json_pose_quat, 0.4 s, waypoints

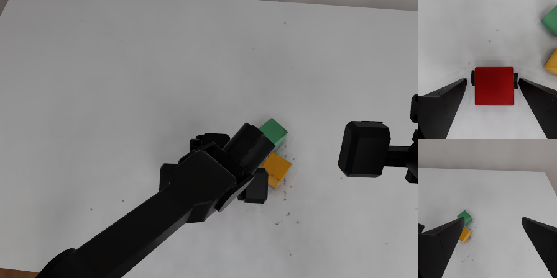R 361 -253 269, 75 -1 -66, -1 -100 0, 86. L 362 -12 36, 37 2 -93, -1 -100 -2, 77. Camera 152 -9 660, 44 1 -90, 3 -100 0
{"right": {"position": [0.361, -0.253, 0.269], "rotation": [0.001, 0.910, -0.007, 0.414], "gripper": 0.086}, "left": {"position": [0.362, -0.012, 0.036], "rotation": [0.011, -0.982, 0.009, -0.188], "gripper": 0.077}}

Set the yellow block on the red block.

{"right": {"position": [0.361, -0.252, 0.269], "rotation": [0.001, 0.911, -0.006, 0.413]}, "left": {"position": [0.339, 0.036, 0.109], "rotation": [0.006, -0.981, 0.007, -0.192], "gripper": 0.086}}
